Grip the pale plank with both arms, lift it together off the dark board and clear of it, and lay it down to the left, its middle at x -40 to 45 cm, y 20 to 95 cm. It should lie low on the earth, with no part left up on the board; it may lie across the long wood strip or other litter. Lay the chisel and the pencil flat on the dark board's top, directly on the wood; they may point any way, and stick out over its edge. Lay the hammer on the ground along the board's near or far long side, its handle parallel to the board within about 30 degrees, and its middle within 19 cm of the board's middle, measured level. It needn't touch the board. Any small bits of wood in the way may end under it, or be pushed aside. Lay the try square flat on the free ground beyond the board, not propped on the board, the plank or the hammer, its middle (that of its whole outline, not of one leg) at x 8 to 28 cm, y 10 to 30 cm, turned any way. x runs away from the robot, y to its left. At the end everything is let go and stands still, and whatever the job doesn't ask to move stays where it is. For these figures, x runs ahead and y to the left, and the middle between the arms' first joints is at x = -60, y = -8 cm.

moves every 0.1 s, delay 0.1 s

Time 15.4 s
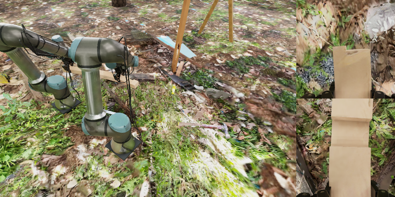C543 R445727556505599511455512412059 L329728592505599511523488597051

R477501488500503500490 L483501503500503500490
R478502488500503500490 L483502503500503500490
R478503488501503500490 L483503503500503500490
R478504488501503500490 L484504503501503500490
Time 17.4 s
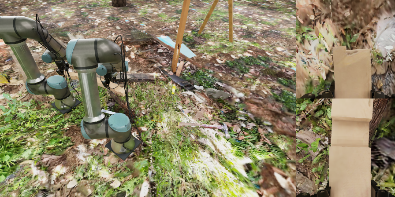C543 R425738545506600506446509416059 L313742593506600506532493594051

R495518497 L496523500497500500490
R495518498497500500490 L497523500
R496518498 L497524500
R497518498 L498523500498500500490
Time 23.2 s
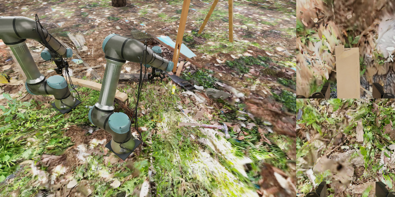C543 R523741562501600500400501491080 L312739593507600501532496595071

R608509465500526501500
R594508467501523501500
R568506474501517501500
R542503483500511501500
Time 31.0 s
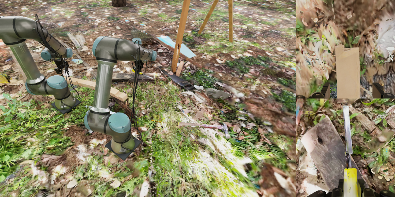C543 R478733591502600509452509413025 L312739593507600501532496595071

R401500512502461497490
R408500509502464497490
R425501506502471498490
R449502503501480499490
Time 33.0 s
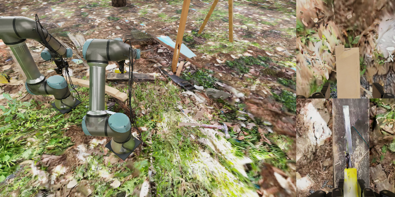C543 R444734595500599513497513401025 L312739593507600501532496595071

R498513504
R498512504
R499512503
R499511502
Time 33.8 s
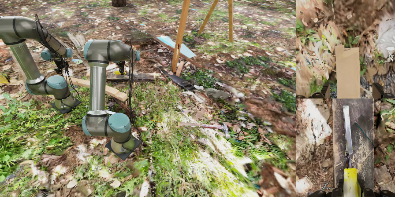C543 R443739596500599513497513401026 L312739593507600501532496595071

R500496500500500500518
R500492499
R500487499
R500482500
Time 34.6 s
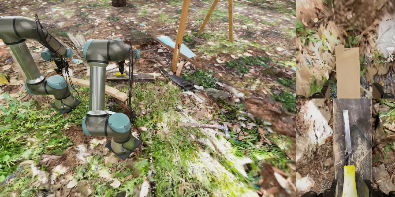C543 R443735596500599513497513401045 L312739593507600501532496595071

R500491500
R500494500
R500496501
hold
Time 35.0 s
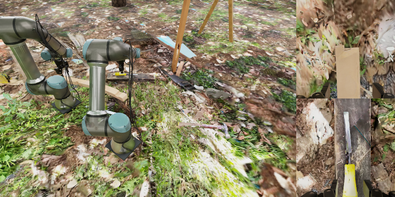C543 R443732596500599513497513401045 L312739593507600501532496595071

hold
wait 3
R508502497
R529502488499500499500
R562502473498501499500
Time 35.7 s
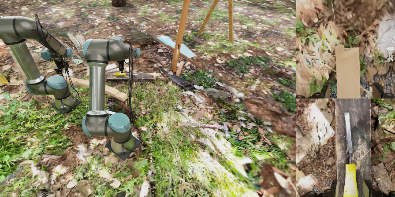C543 R443732596500599513497513401045 L312739593507600501532496595071

R599501451497502498500
R631502426496504498500
R610502435497503498500
R622504413496504498500
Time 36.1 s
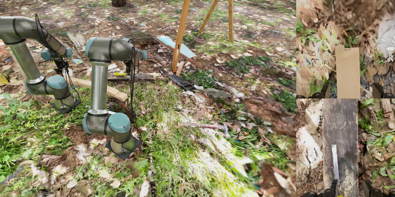C543 R464732587501599511496511401045 L312739593507600501532496595071

R588504432497503499500
R601506405497504499500
R575505425497503500500
R587509395497504500500
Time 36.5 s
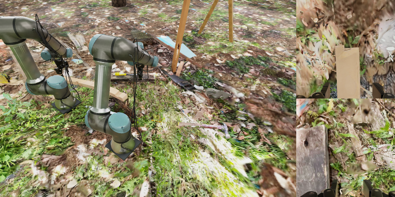C543 R489733569503600508493508401045 L312739593507600501532496595071

R564507417497503500500
R571511388497504500500
R551509413497503500500
R553513387497504501500
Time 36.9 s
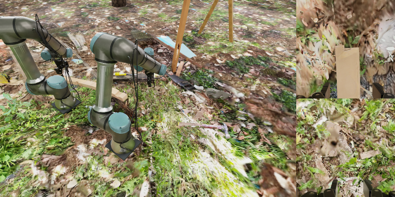C543 R508735547503600506490506401045 L312739593507600501532496595071

R546517368496504502500
R535515390497503502500
R525518381497504502500
R512520383497504502500
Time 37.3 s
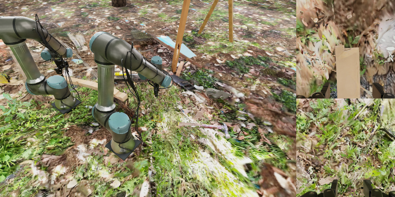C543 R520738519502600503487503401045 L312739593507600501532496595071

R503521386497504502500
R496520399498503502500
R493516423498503502500
R493512449
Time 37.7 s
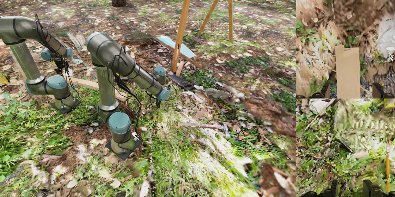C543 R522742493501600501484501401045 L312739593507600501532496595071

R495507470
R497504484
R498502492
R499501496
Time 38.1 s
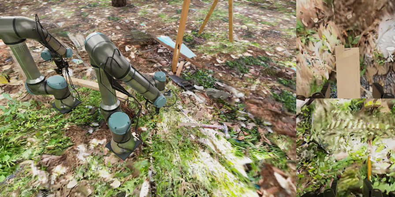C543 R521744483500600500482500402045 L312739593507600501532496595071

R499501498
hold
hold
hold
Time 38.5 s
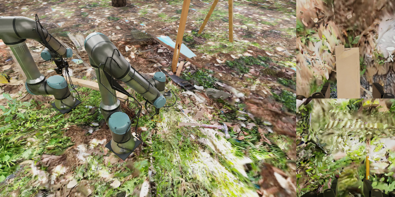C543 R521745483500600500482500402045 L312739593507600501532496595071

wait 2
R499503496500500500495
R499507492501500501495
R498510488501499501491
R497512486501499502491
R496514485500499502489
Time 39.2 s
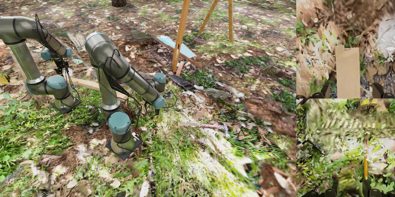C543 R521746481499600500482500402041 L312739593507600501532496595071

R496514484500500502491
R496515484500500502489
R496515484500500502490
R496515484501500502488
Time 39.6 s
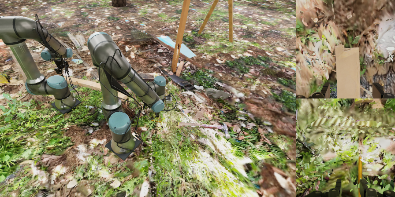C543 R520749477498600500483500401032 L312739593507600501532496595071

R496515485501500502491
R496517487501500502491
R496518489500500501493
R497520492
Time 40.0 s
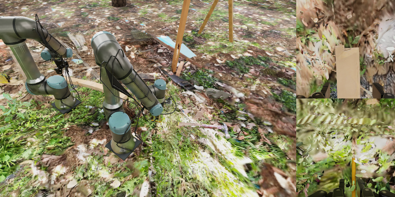C543 R519753473496600501483500401022 L312739593507600501532496595071

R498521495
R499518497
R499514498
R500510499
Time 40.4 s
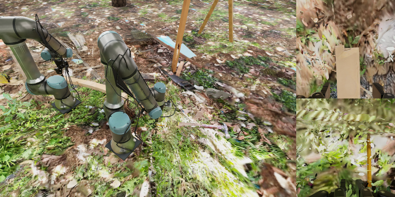C543 R519757472496600500483500401020 L312739593507600501532496595071

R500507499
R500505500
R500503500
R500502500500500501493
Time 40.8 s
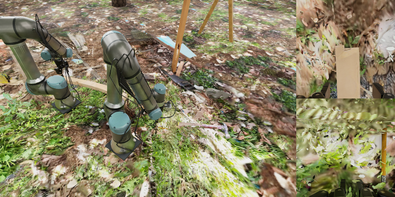C543 R519759472496600500483500401020 L312739593507600501532496595071

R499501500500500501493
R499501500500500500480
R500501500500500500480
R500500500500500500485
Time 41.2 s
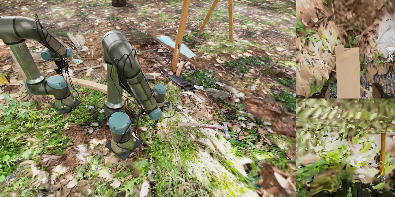C543 R519760472496600500483500401014 L312739593507600501532496595071

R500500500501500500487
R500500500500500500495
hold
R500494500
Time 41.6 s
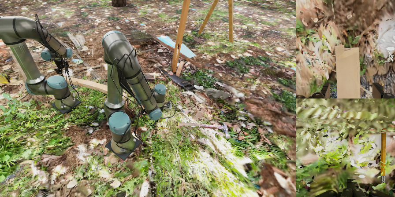C543 R519760472496600501483500401000 L312739593507600501532496595071

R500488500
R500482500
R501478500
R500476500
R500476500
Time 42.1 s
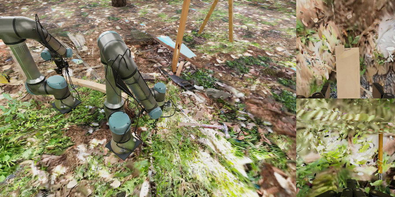C543 R519756472496600500483500402000 L312739593507600501532496595071

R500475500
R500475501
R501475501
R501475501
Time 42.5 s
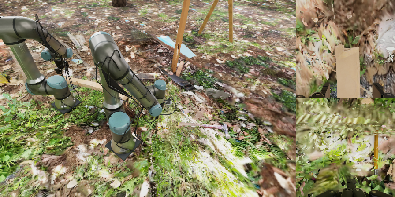C543 R519751472496600500483500402000 L312739593507600501532496595071

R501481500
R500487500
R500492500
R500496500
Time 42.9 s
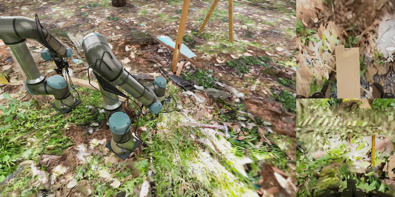C543 R519746472496600500483500402000 L312739593507600501532496595071

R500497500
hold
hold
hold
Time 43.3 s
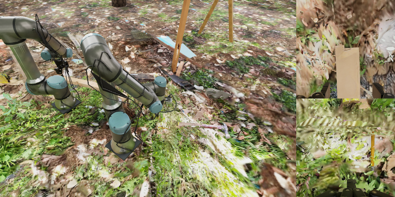C543 R519745472496600500483500402000 L312739593507600501532496595071

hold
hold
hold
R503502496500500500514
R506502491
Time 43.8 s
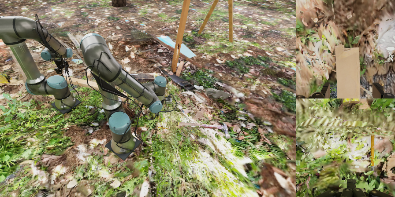C543 R519745472496600500483500401000 L312739593507600501532496595071

R509503487500500499506
R511504483500500499506
R512504482
R512504482
